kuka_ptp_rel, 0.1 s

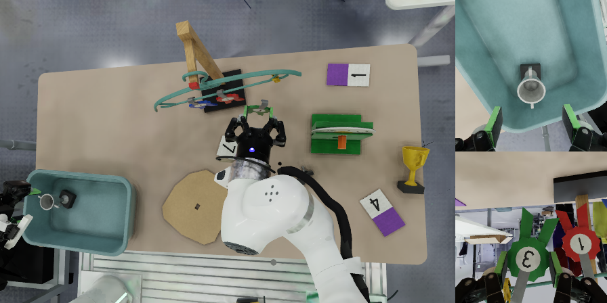R joints 38 3 -12 -128 -104 155 -54, 608 -149 141, 84 -4 -54, 9 99 5, 58. L joints -27 -41 35 -148 24 111 108, 355 488 150, 0 1 -100, -91 41 1, 78. Camera 467 -210 860, 5 19 -98, 1 -98 -19

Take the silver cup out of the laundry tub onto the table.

R: PTP_REL {A1 0.05, A2 0.18, A3 0.07, A4 0.29, A5 -1.32, A6 -0.23, A7 -2.81}
R: GRIP(17.5)
L: GRIP(78.2)
